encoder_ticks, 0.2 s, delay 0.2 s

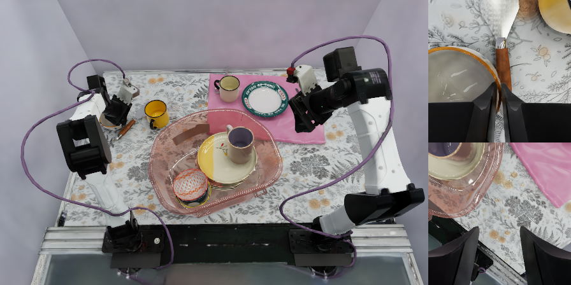R joints 9 87 109 -88 -20 -30, 271 -218 302, 36 38 -85, 70 -71 -3, 50. L joints 15 119 90 -40 20 48, 456 401 52, 45 -22 -87, -57 -82 -9, 5. Camera -186 20 958, 51 2 -86, 0 -100 -2
2155,3033,3292,1051,1826,1709,50,2223,3397,3077,1598,2271,2597,5

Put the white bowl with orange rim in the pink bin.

2155,3033,3292,1051,1826,1709,50,2223,3378,3171,1474,2272,2592,0
